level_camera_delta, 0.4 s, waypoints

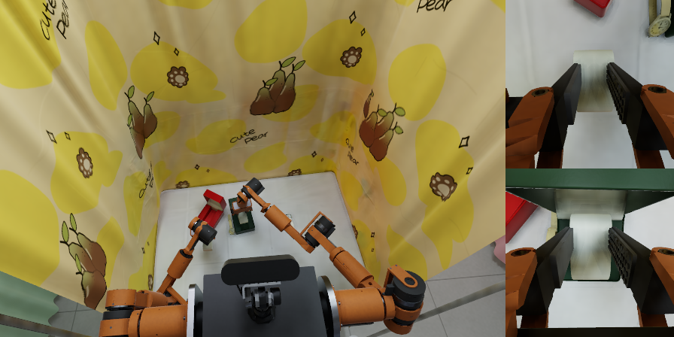R -92 1374 683, -7 96 28, 97 0 26, 35. L -251 1366 544, -2 98 20, 100 0 8, 26. Camera 1481, -2 82 57, 100 3 0

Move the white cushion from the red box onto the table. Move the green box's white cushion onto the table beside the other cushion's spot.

R509431425500501500481 L501500500500500500490
